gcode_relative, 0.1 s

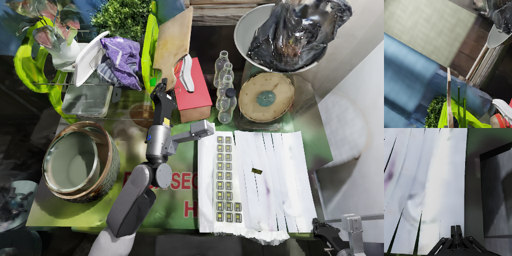R 200 -427 27, 70 12 -70, 9 -99 -8, 0. L 536 95 397, 99 -6 14, 9 -51 -85, 7. Camera 143 6 892, 45 2 -89, 2 -100 -2

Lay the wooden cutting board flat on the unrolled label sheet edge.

T2 G91 G1 X-10.8 Y0.9 Z1.6 A1.6 B-0.2 C-1.7 S0.0
